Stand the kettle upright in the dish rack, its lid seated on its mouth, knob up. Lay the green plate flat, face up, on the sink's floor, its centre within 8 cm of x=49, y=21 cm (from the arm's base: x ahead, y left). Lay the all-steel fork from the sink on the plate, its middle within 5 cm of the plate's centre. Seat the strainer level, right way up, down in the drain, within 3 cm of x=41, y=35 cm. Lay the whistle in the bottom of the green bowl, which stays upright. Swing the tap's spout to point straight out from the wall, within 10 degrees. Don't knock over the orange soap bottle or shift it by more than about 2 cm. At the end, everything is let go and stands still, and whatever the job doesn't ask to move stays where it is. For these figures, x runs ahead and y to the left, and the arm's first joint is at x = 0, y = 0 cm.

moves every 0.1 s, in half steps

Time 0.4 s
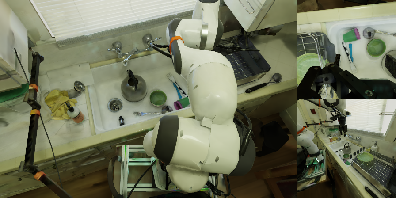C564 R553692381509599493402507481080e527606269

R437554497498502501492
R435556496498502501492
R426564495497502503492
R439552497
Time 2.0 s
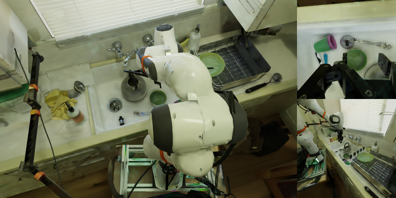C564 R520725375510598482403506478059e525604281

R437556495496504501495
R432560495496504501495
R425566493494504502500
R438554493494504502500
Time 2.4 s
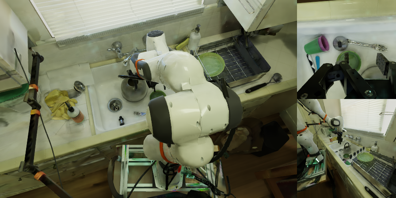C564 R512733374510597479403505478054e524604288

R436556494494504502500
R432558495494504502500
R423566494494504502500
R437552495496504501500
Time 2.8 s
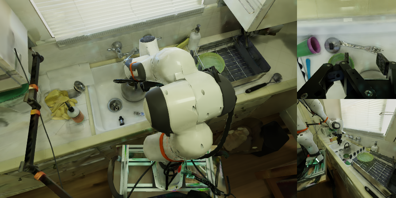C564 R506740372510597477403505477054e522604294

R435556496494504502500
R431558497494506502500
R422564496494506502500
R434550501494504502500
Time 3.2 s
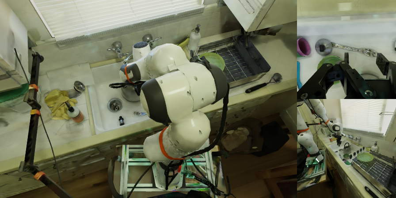C564 R497750370510596474403504476054e520606303

R430554500494504502500
R428556501494504502500
R419564500492506503500
R432552499494506502500
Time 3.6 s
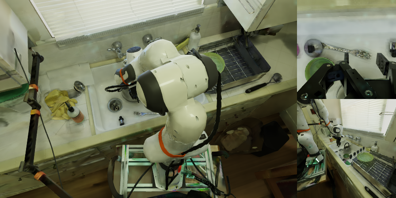C564 R490756369510595472403503476054e517608311

R430556500494506500500
R428560501494506500500
R419566500492504501500
R432554501494504500500
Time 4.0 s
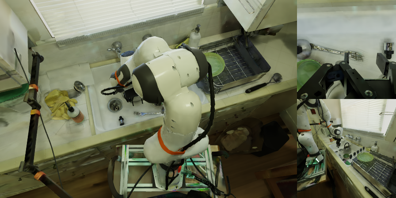C564 R480765367510594468403502475054e513612321

R430558500494504500500
R427562499494504500500
R420568497494504500500
R434556501496504499500
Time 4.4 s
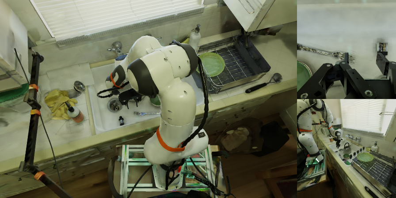C564 R472774366510593465403501475054e508618330

R434560499494504500500
R432562499494504500500
R427564499494504500500
R434556501496504499500
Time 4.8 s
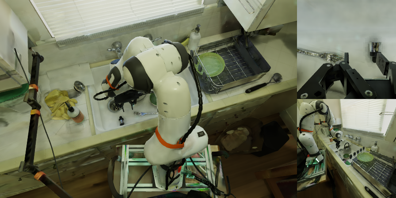C564 R464782364510592462403500474054e504624337

R439552501496504499500
R446546503
R450540503
R455534504497504499500
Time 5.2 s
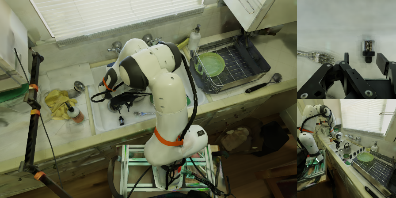C564 R458788363510591460403499474054e500630342

R461528504
R465524504
R470520505
R472518504
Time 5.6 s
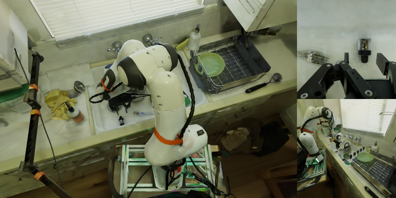C564 R455791363510591459403499474054e498634344

R474516503
R473516501499504498500
R477512502
R480510503
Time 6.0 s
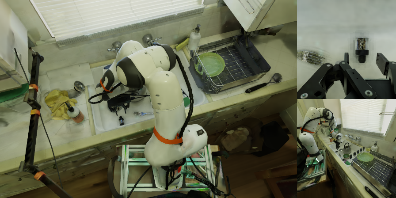C564 R453793363510591459403499474054e497635345

R484506504
R487502505
R487502505
R487500505
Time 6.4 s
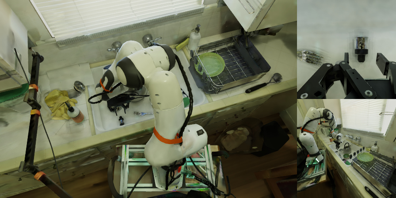C564 R452794363510591459403499475054e496636345

R488500502
R494500500
hold
hold
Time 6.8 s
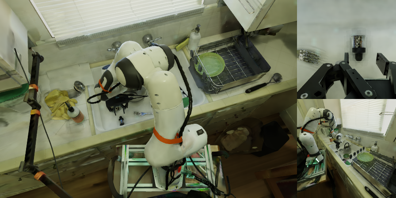C564 R451794363510591459403500476054e495636345

hold
R504498501
R504498501
R504498501
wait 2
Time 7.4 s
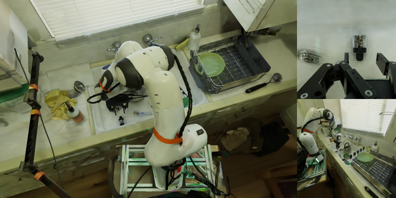C564 R451794363510591459403500476054e495637346

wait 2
R500526487
R501554474500496500500
R500562470
R499574468
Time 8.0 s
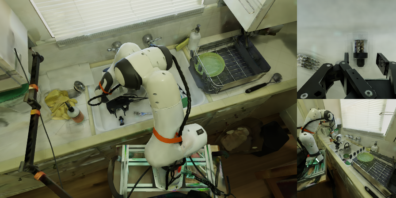C564 R452798360511590457403500476054e494639347

R499578473503496503500
R501572478505496502500
R502564482505496502500
R500544494505496502500
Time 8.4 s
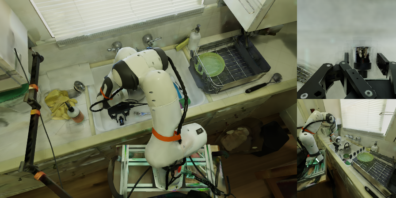C564 R453808355511589456403500475054e491645349

R498528501505496502500
R496514508505496502460
R495508510507496502460
R497508510507496502460
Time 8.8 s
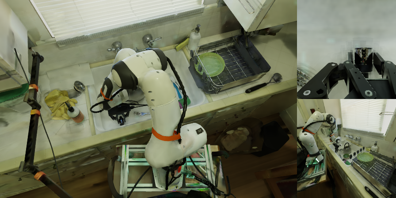C564 R452809355511589457403500475038e490647350

R496508508505496502460
R499508504505496502466
R499506504505496502468
R499506504504498501468
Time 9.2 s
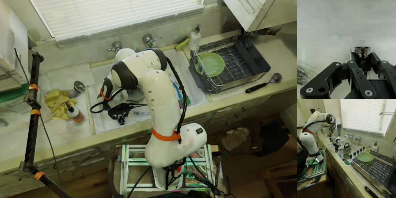C564 R452809355511590457403500474032e490647350

R501506504504498501468
R501506504
R501506504
R501506504
R501506504
R501506504
R501506504
R501480504
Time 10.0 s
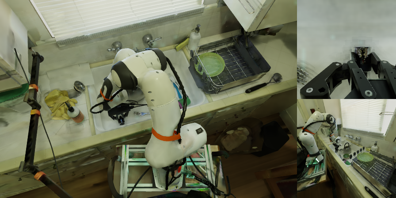C564 R452809355512590458404500473032e490646350

R503454503
R503410501
R505370496
R509380488
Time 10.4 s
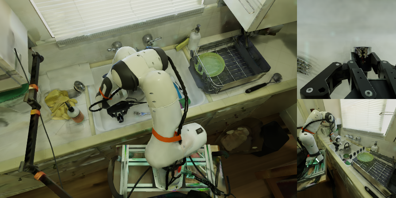C564 R450802358511591461404500472032e491642347

R512406481
R516440475495504498490
R516466473493506498490
R514476474491506499490
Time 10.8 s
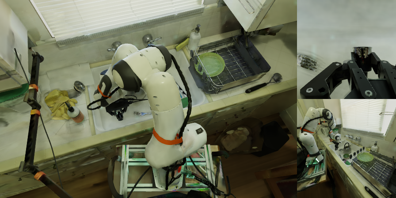C564 R451795357512591461404501472032e493635343

R508480482494506500490
R503482490
R501488497
R497492499
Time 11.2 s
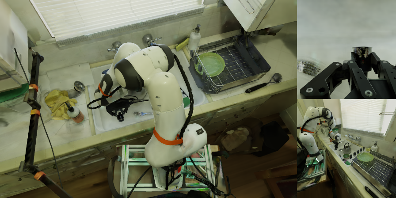C564 R452793355511591459403500474032e495633343

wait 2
R498504501
R501504502
R501504502
R501504502
R501504502
R501504502
R501504502
R501504502
R528498511503496501490
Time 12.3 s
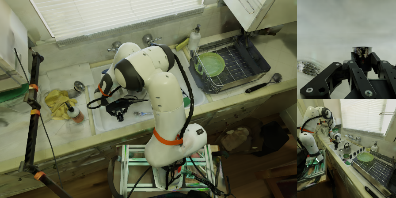C564 R452792355511591459403500474032e496633342

R556492520506492500490
R581486530511490500490
R574484528511490502490
R580480533513490502490
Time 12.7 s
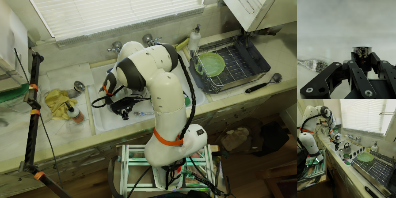C564 R461792358512591460404501473032e498631342

R583478536514490503490
R591476539514488503490
R574480535511490502490
R575480537511490502490
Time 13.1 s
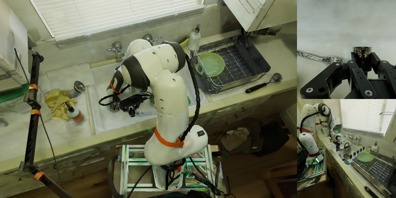C564 R472790363512592463404501471032e503627340

R576482540510490505490
R585482546510490505490
R571484538508492504490
R573488544508492504490
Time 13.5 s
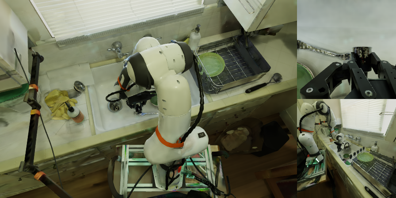C564 R483788368510593465405499470032e508625340

R575492547507490502490
R581496553505490502490
R565498544504492501490
R563504551502492499490
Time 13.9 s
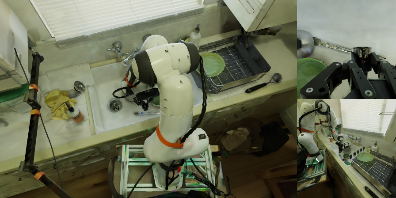C564 R494787373509593466405498469032e513625340

R562510558501492497490
R570516568499492496490
R557518556497492497490
R559528562494492496490
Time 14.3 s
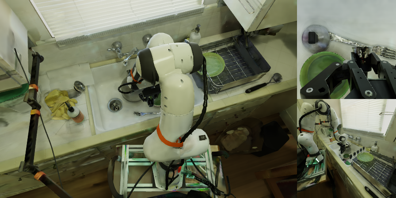C564 R502788380510593466405498469032e515626343

R562534565492492496490
R567540573492492495490
R557536562494492494490
R554546559494492494490
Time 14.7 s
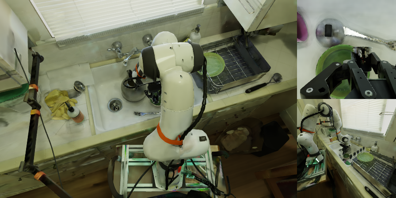C564 R510791387511592463405499469032e518631348

R544552552494492496490
R541554549494492496490
R536548540496492495490
R526546531496494495490
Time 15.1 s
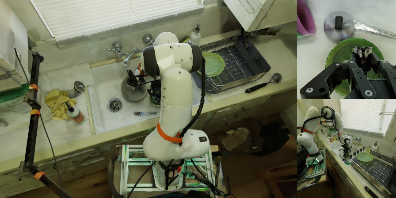C564 R515796392512591461405498468032e519637353

R517544524499494496490
R513540519499492496490
R511536517499492496490
R511534517501492497490
